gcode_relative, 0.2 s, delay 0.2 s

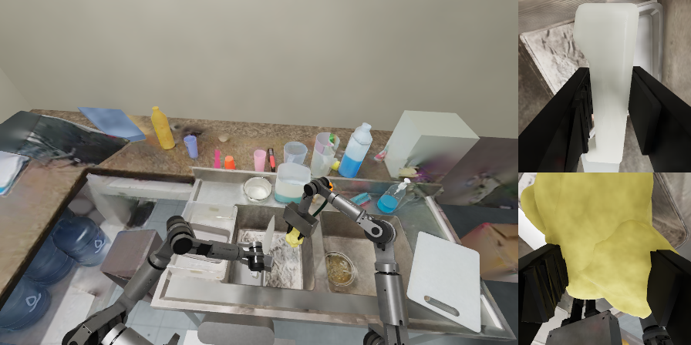R 455 -182 169, -13 8 -99, -67 -74 3, 48. L 350 -24 34, 11 -3 -99, 21 98 -1, 25. Camera -64 -42 1123, 69 4 -73, 8 -100 2

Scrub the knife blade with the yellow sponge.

T1 G91 G1 X-10.3 Y-11.9 Z24.9 A2.0 B0.2 C-0.4 S6.6
T2 G91 G1 X9.2 Y0.6 Z-46.4 A-0.7 B-0.8 C6.5 S0.0
